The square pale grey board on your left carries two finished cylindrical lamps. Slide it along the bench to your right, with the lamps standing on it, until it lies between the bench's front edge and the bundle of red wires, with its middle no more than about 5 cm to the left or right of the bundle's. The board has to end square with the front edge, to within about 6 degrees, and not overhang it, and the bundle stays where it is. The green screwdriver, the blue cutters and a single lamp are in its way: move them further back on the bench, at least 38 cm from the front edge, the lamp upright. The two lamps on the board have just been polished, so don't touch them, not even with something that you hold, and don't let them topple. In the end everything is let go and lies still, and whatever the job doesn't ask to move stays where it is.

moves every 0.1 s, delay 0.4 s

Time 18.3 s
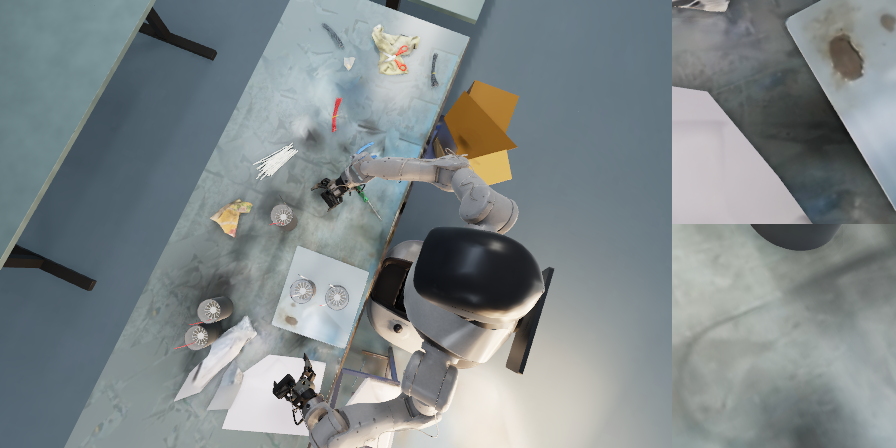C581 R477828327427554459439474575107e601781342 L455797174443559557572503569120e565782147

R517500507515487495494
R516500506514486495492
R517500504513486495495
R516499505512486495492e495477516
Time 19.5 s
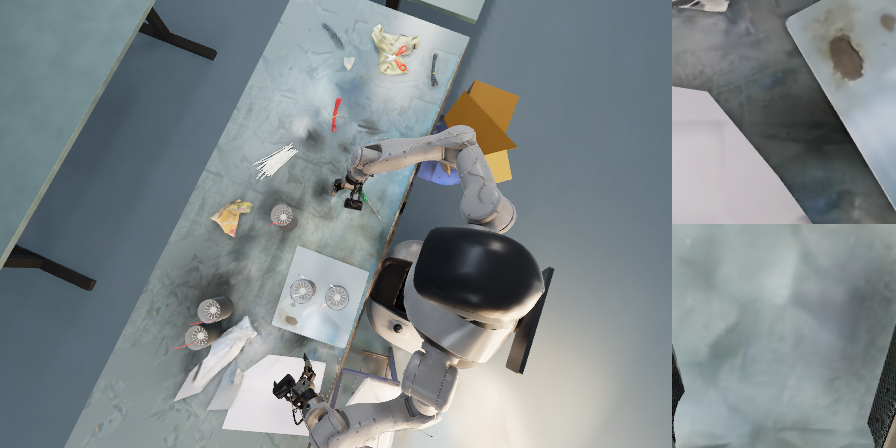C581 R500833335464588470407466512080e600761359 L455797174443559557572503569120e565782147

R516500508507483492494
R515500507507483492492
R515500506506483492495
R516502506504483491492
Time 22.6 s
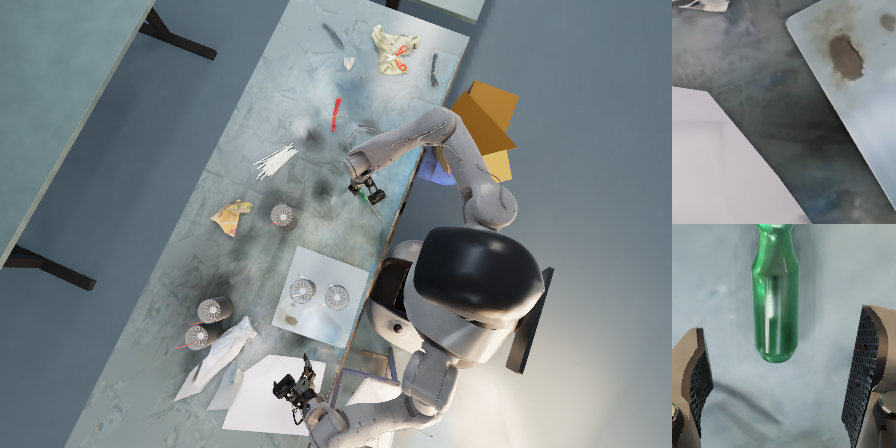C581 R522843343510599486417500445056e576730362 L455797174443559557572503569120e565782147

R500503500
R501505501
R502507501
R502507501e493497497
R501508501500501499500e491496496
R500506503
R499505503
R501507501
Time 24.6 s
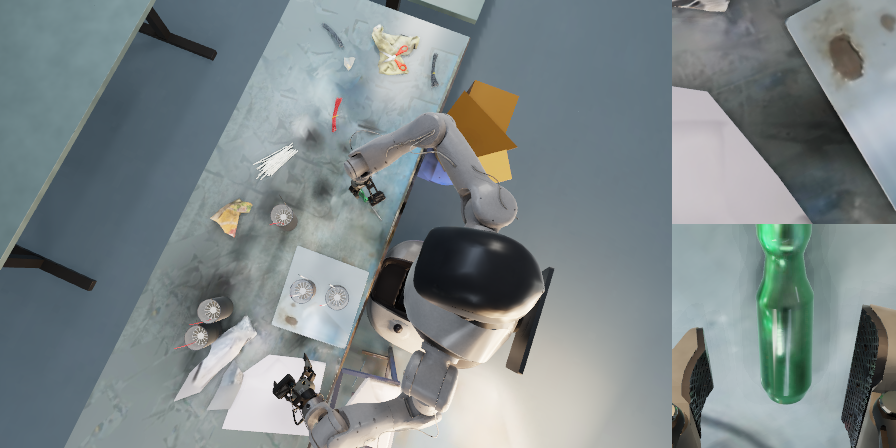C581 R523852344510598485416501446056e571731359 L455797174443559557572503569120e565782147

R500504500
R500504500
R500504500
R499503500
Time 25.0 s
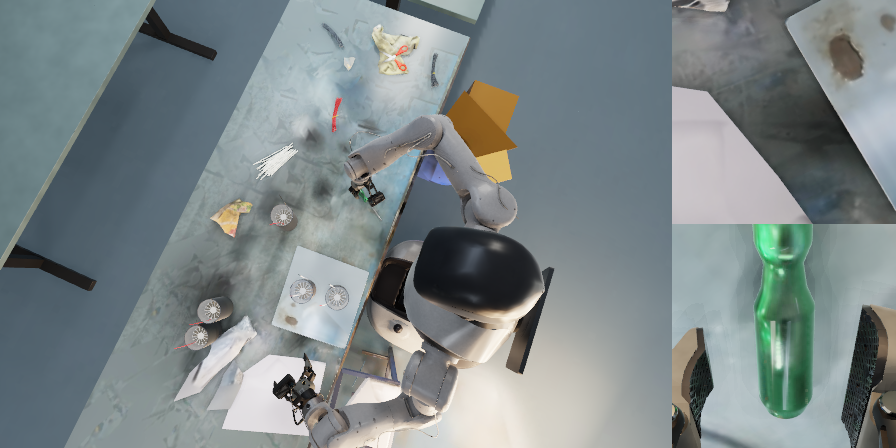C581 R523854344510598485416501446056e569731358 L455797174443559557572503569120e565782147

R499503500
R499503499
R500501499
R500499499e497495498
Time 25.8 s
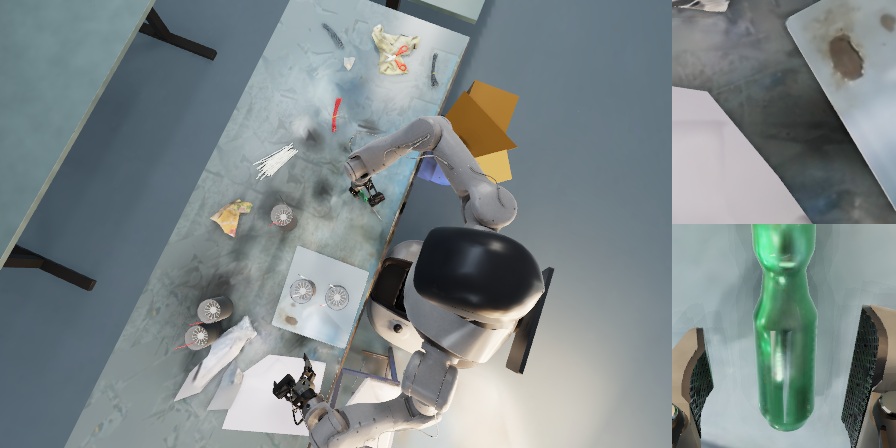C581 R523855344510598485416501447056e568732358 L455797174443559557572503569120e565782147

R500500501500500500486
R500500500500500500486
R500500500500500500486
hold
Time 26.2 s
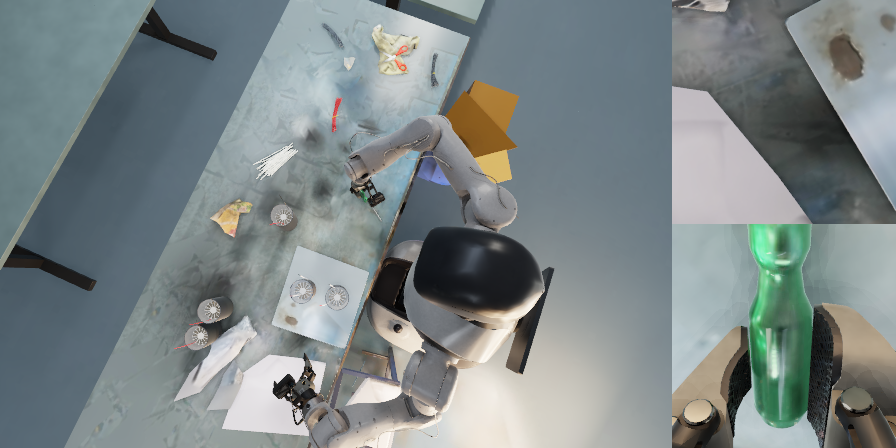C581 R523855344510598485415500447024e568731357 L455797174443559557572503569120e565782147

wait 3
R499488501501505502490
R498476502502510504490
R483470505502514507490
R471471509501517508490
R464482512501516508490
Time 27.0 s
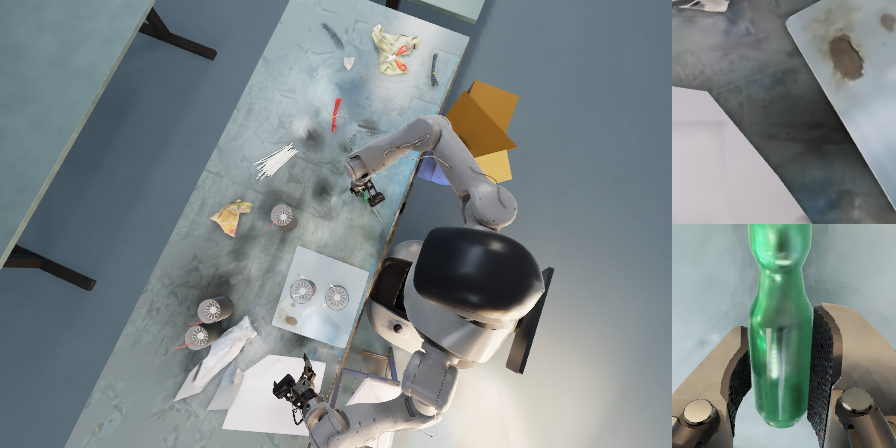C581 R523854344509599486415501448024e568731358 L455797174443559557572503569120e565782147

R464493513501515507490
R473500510500511505490
R472501509499511505490e488504494
R468500511500513506490e486505493
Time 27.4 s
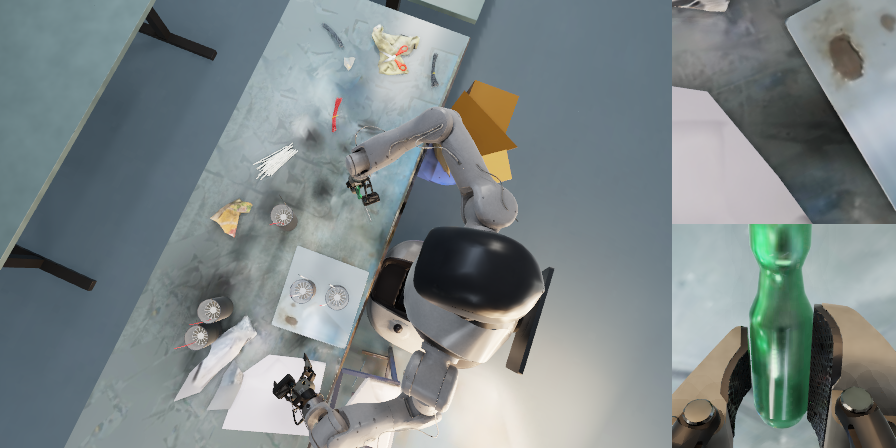C581 R515844347498599488406494466024e574727361 L455797174443559557572503569120e565782147

R472500511501510505490
R472501509499510505490
R468501511499513506490
R472500510499511505490
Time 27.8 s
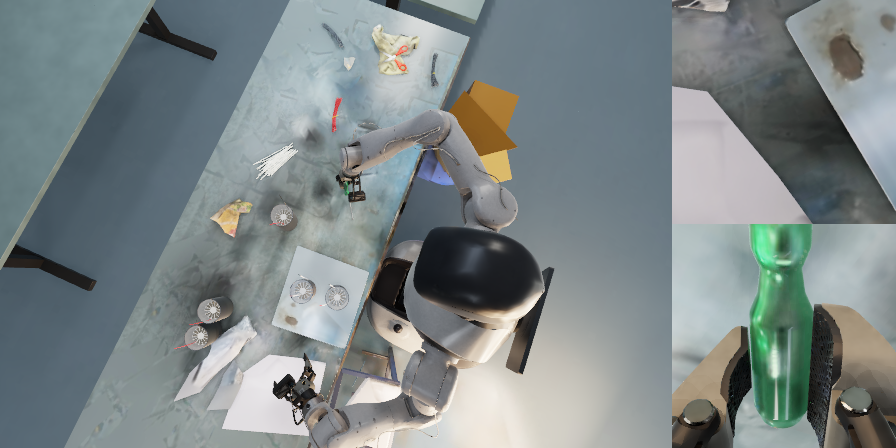C581 R503843351488599489402486484023e572729360 L455797174443559557572503569120e565782147

R472500508498511505490
R468501510498513506490
R472501509499510505490
R472503509498510505490
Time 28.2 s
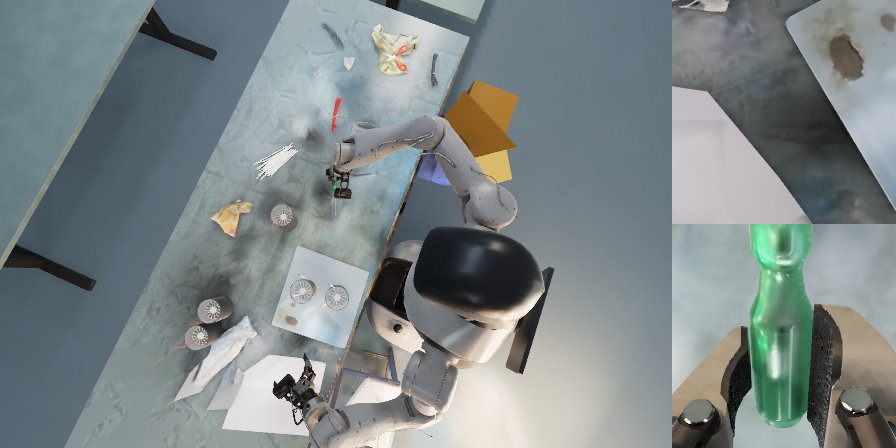C581 R491843356479597491402479500023e568732357 L455797174443559557572503569120e565782147

R470504510497512506490
R475504507498510505490
R484511503499505503490
R489515502
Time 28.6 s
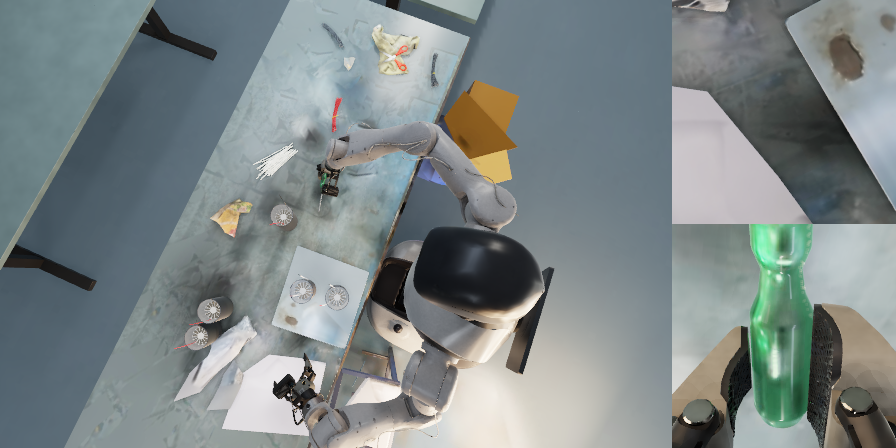C581 R482842359471595492405473514023e564736354 L455797174443559557572503569120e565782147

R492516502499501501490
R495510501
R499510500
R500510499
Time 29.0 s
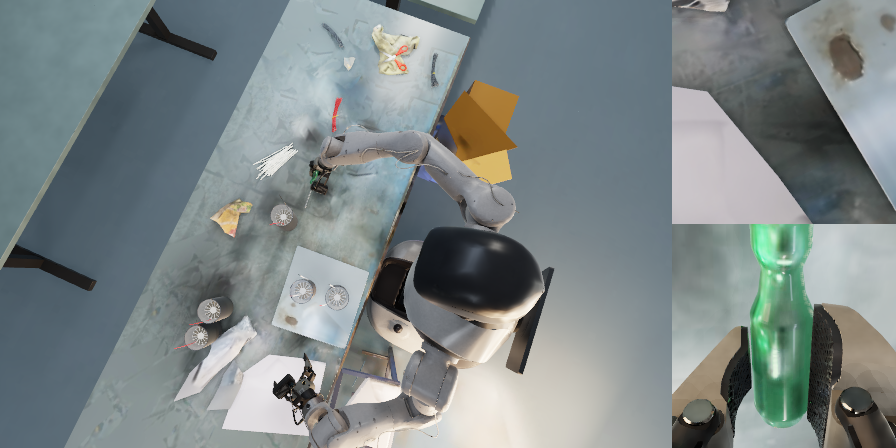C581 R471845363464593494410467528023e559742349 L455797174443559557572503569120e565782147

R501510499
R500508499
R500508500
R500508499
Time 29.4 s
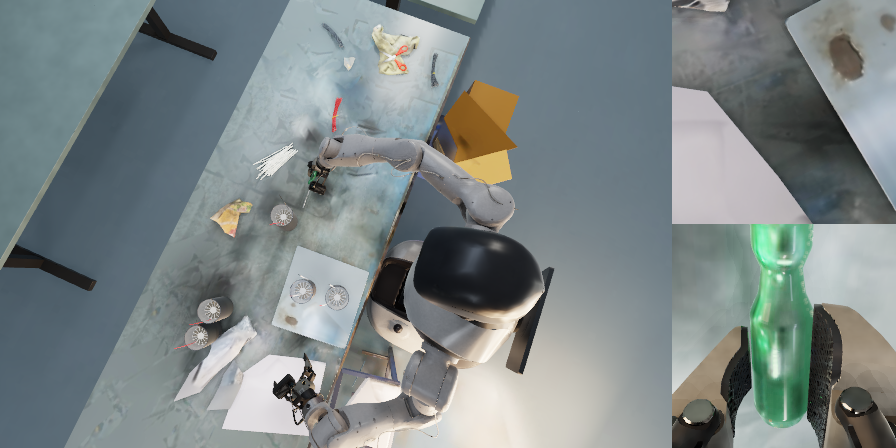C581 R470849364463593493410466529023e556747345 L455797174443559557572503569120e565782147

R500508499
R500506499
R500504500
hold
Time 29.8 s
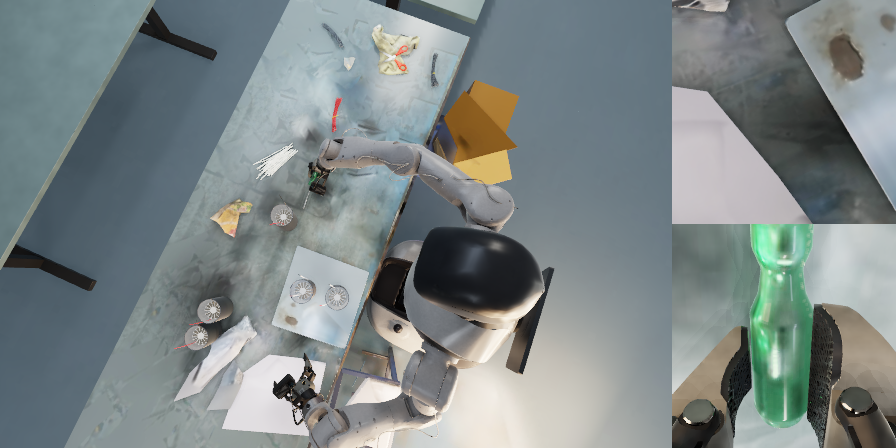C581 R470852363463593493410466529023e555749343 L455797174443559557572503569120e565782147

hold
hold
hold
hold
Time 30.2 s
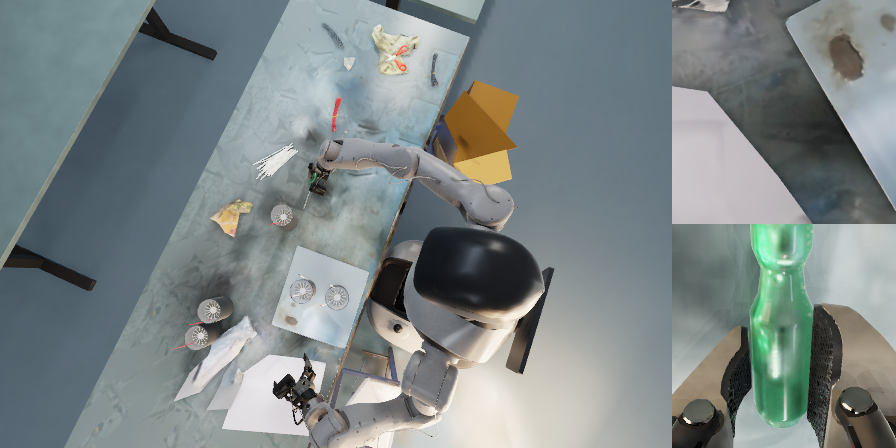C581 R470853364463593493410466529023e555751341 L455797174443559557572503569120e565782147

hold
hold
R500499500500500500517
R500498500500500500517
R500498500500500500514
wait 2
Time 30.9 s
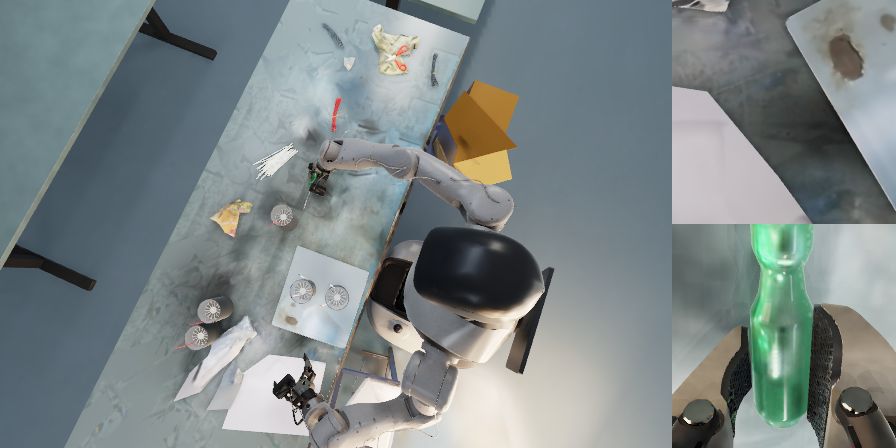C581 R470854363463593493410466529025e554751341 L455797174443559557572503569120e565782147

hold
R500485500498504499500
R500471500495508499500
R510461507493512501505
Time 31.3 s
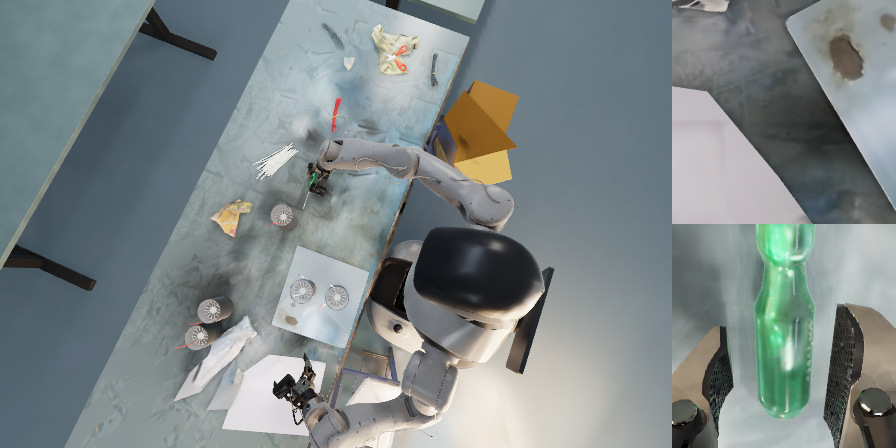C581 R470853363463593493410466528039e555750342 L455797174443559557572503569120e565782147

R524462514492514501505
R533476518492512500513
R533488518493511500511
R534497517494510499507
R534498517494510499511
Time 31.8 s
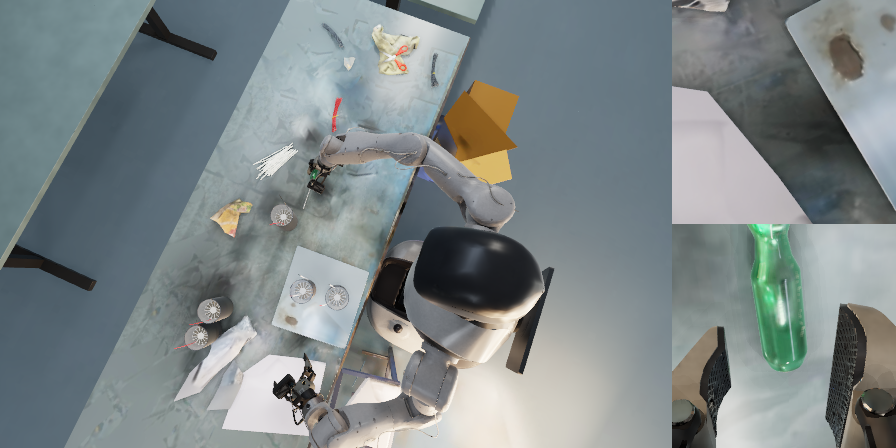C581 R473844364464593491414470542042e561743350 L455797174443559557572503569120e565782147

R533497517494510500510
R533497517494510500506
R533497517494510499511
R534498517494510499510
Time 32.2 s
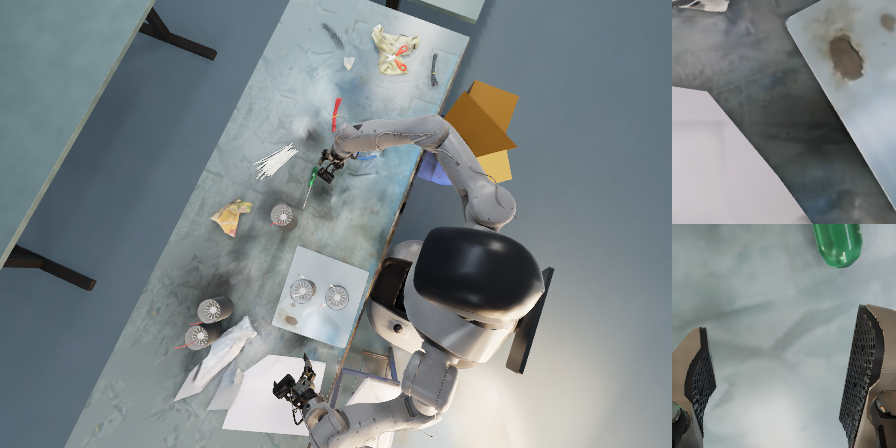C581 R487840370463592488421476557056e575738360 L455797174443559557572503569120e565782147

R534498517494510499507e532501507
R535498517494510499511e531502506
R534499516493510499510
R535500516494510498506
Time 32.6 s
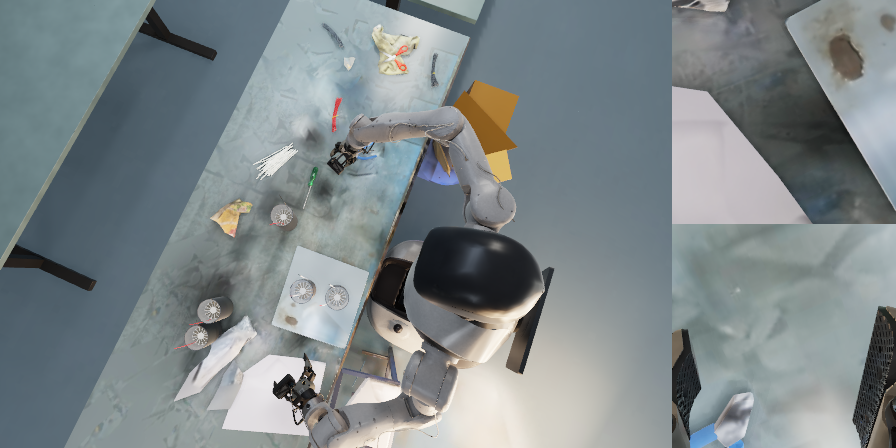C581 R500839376463591485429483569069e586736364 L455797174443559557572503569120e565782147

R534500516494510498511
R532500514494509498510
R528501512496508499507
R522501511497506499500
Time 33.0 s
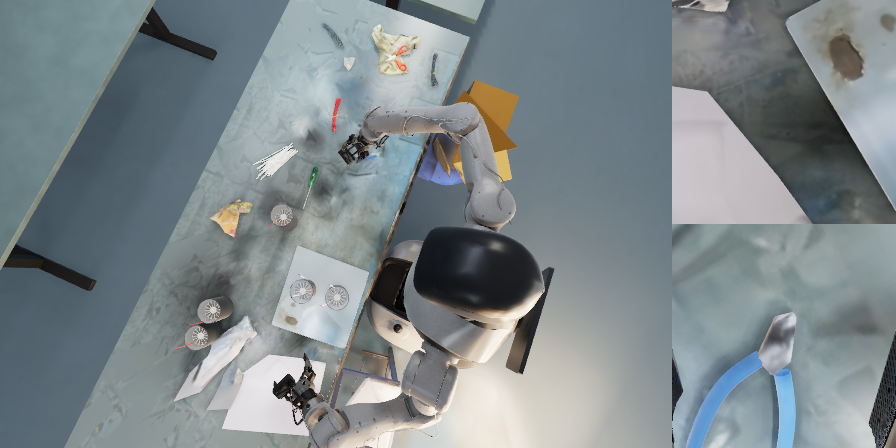C581 R512838381462591482438489577081e596736366 L455797174443559557572503569120e565782147

R514501506497504499500
R508505504
R507509503
R507511503
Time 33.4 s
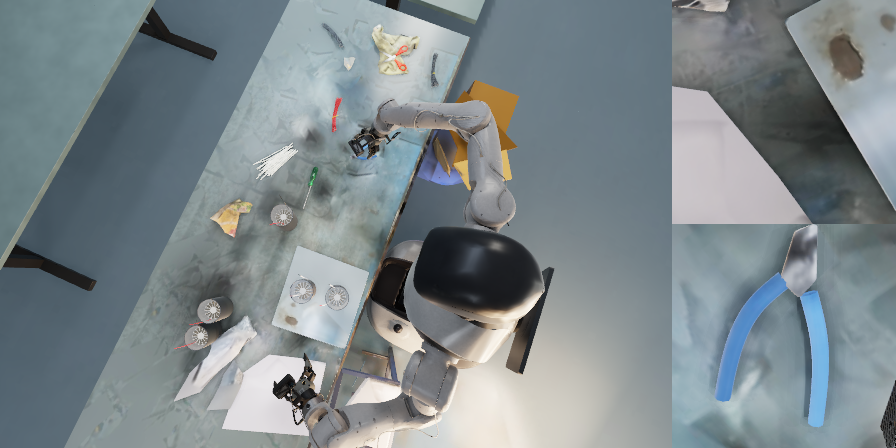C581 R525838387462590480448497585092e605735367 L455797174443559557572503569120e565782147

R505509502500501499500
R504507502
R503506502
R503506502499501500500
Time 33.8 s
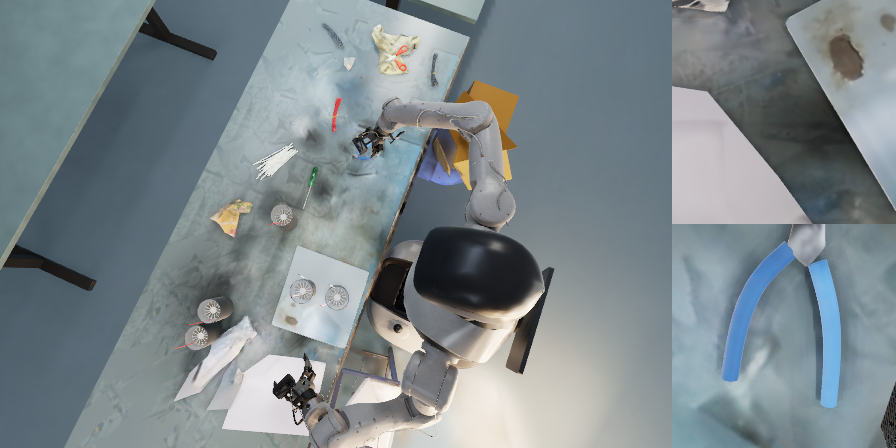C581 R528840388461590479451499587092e606736367 L455797174443559557572503569120e565782147

R504507501
R504506501
R502503500
hold
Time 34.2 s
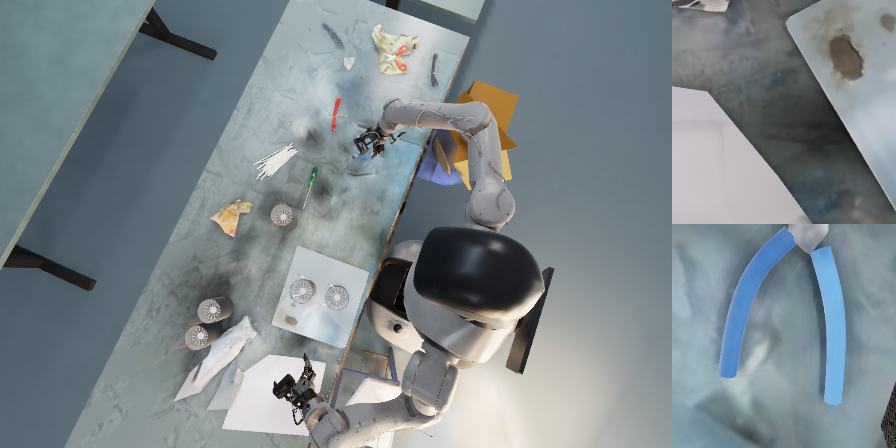C581 R530842389461590479451500587092e606737367 L455797174443559557572503569120e565782147

hold
hold
R499510501
R498517502
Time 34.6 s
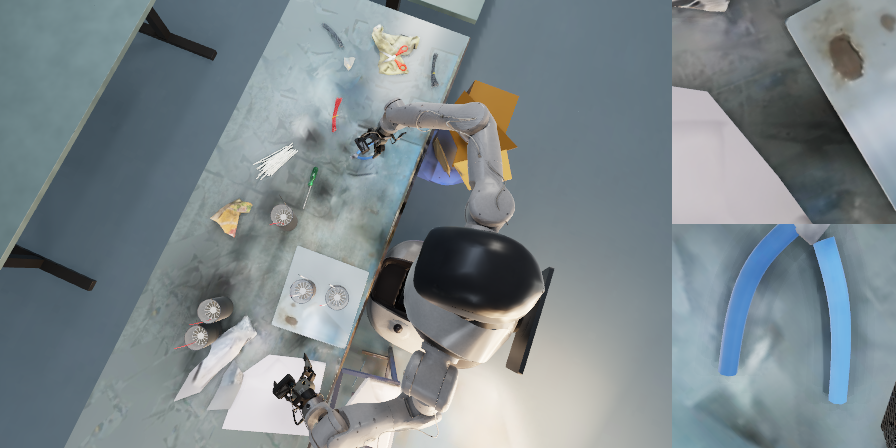C581 R531844389461590478452500588092e605737367 L455797174443559557572503569120e565782147

R500515501
R500512500
R500511500
R500512500
R501508501
R500507501
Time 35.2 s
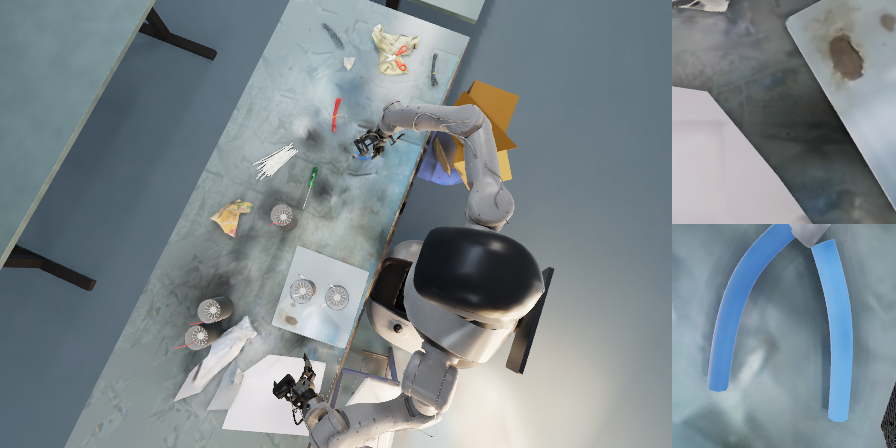C581 R530849390461590478452500588092e602740366 L455797174443559557572503569120e565782147

R500507501
R500507500
R501507500
R501507500
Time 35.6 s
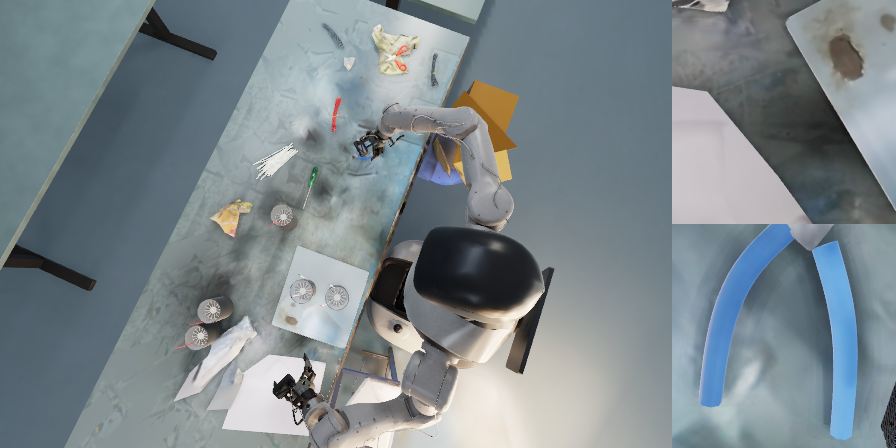C581 R530852390461590478452500588092e599742366 L455797174443559557572503569120e565782147

R501505500
R500502500500500500494
R500501500500500500494
hold
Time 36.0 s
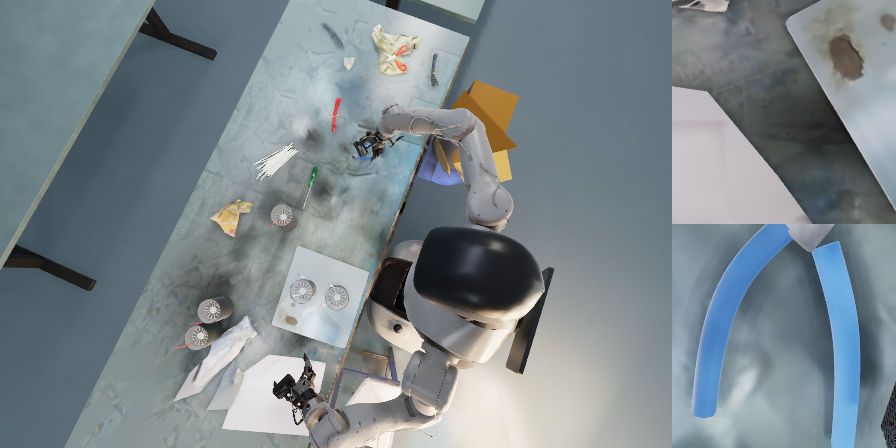C581 R530854390461590478452500588092e598743365 L455797174443559557572503569120e565782147

hold
hold
hold
R500500501500500500463
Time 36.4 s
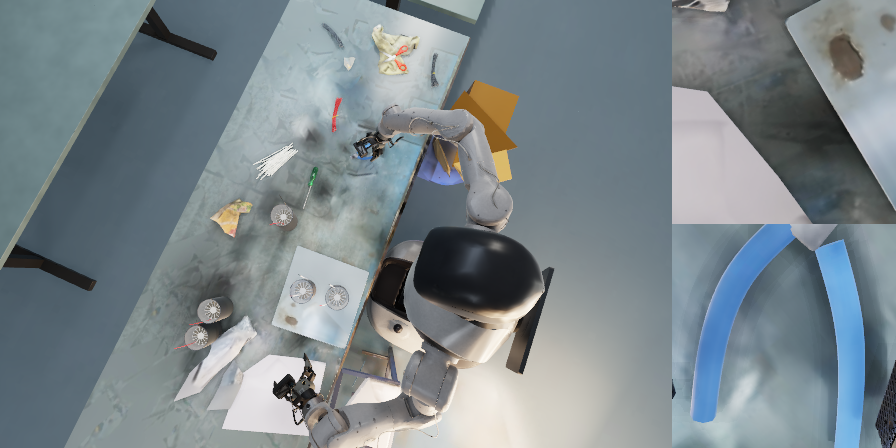C581 R530855390462590478452501588087e598744365 L455797174443559557572503569120e565782147

R500500501500500500463
R500500500500500500475
R500500499500500500481
R500500499500500500481
R500500499500500500481
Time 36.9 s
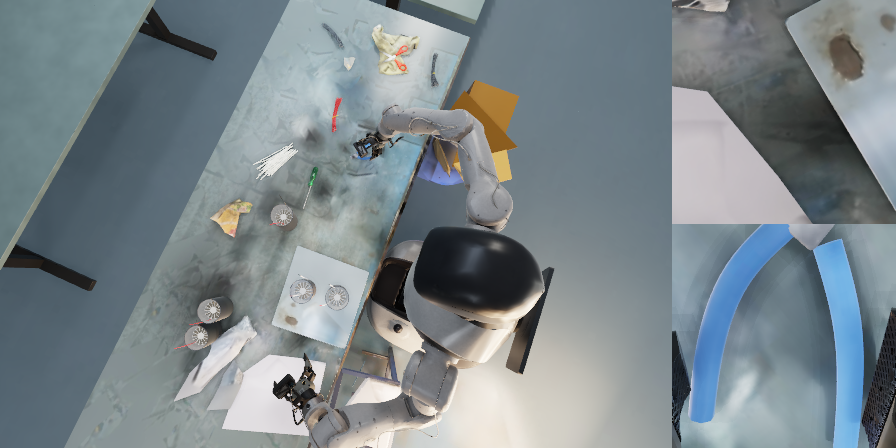C581 R530855390461590478452500588072e598743365 L455797174443559557572503569120e565782147

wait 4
R499488499501505500490
R498476500501511500490
R483468502500516502490
R470467504501518503490
R462478502501516503490
R460488502500515503490
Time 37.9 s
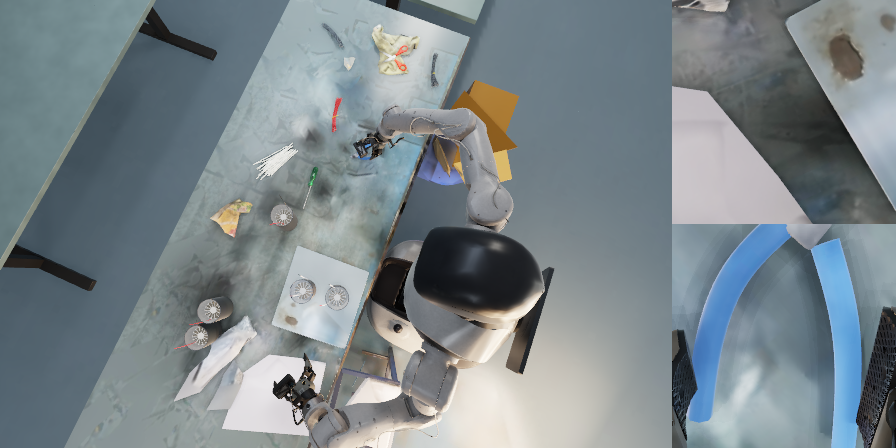C581 R530855390462590481454500589070e599743365 L455797174443559557572503569120e565782147

R469496500500511502490
R469497500500510503490
R467498503500513503490
R470498501500511502490e486511496
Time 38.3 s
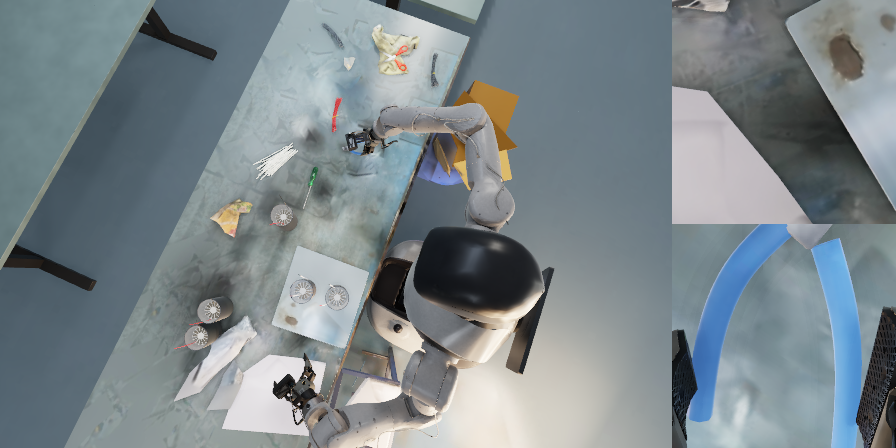C581 R522845392457590492478498597070e603738367 L455797174443559557572503569120e565782147

R468498500500511503490e485513495
R466499502500513504490
R470498500500510503490
R469498499499511504490
